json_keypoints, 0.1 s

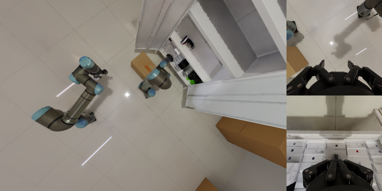R 370 -939 256, 30 -84 -46, 94 34 0, 0. L 405 7 398, 0 0 -100, 24 97 0, 88. Camera 100 -156 1301, -8 -17 -98, -38 -90 19
{"right": {"points": [333.7, -838.8, 311.4, 360.5, -942.4, 256.4, 379.4, -935.6, 256.4]}, "left": {"points": [405.5, 6.9, 518.1, 418.0, 59.4, 398.3, 392.7, -45.1, 398.0]}}

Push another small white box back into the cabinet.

{"right": {"points": [330.0, -829.3, 308.4, 356.3, -932.3, 251.8, 375.4, -925.4, 251.7]}, "left": {"points": [405.5, 7.0, 518.2, 417.9, 59.6, 398.3, 392.6, -44.9, 398.0]}}
